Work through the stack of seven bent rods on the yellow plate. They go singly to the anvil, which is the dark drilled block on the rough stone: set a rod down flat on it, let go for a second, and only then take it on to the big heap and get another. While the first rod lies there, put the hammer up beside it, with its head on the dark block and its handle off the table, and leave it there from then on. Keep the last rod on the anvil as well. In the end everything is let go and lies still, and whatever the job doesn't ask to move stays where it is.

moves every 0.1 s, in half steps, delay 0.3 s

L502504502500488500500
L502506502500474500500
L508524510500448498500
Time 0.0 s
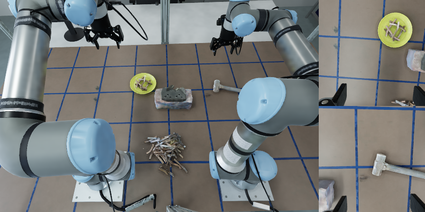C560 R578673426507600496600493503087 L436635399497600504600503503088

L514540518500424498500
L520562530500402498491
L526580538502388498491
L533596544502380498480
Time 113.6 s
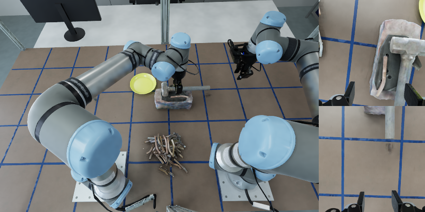C560 R593677393497600501493499600042 L510684378500600500489500599077

L490492492
L494498496
L496500498
hold
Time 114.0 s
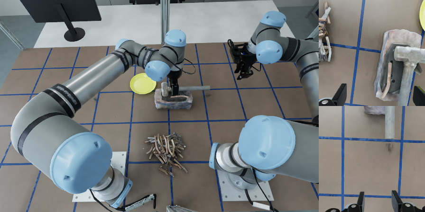C560 R593677393497600501493499600042 L508681376500600500489500599088

hold
hold
hold
hold
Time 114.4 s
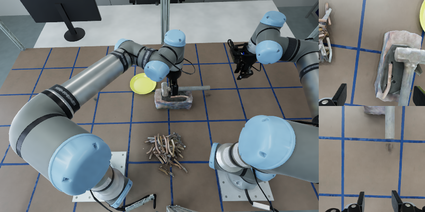C560 R593677393497600501493499600042 L507681375500600500489500599088

hold
hold
hold
hold
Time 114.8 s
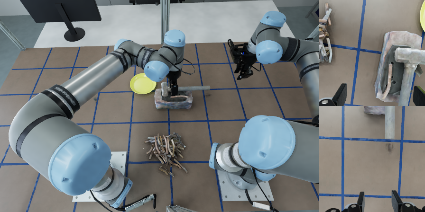C560 R593677393497600501493499600042 L507681375500600500489500599088

hold
hold
hold
hold
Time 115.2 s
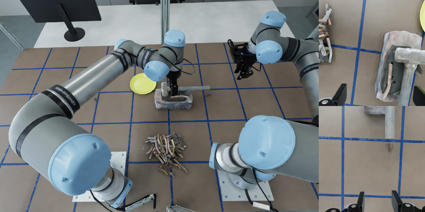C560 R593677393497600501493499600042 L507681375500600500489500599088

hold
hold
hold
hold
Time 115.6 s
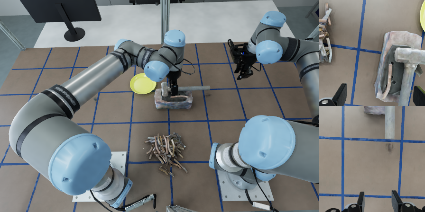C560 R593677393497600501493499600042 L507681375500600500489500599088

done
